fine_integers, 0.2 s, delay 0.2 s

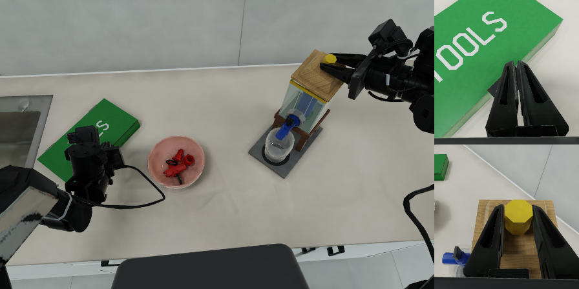R 488 -270 300, 70 66 -27, 70 -71 7, 22. L 460 250 83, 86 7 -50, 9 -100 1, 3. Camera 98 -2 722, 47 -4 -88, -9 -100 0
48823,-26979,30025,-20374,-8994,-15878,2189,46008,25020,8326,-26841,-1221,-15524,290

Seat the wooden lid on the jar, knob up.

49274,-26889,28914,-20772,-8724,-15054,0,46006,25021,8322,-26841,-1219,-15521,216
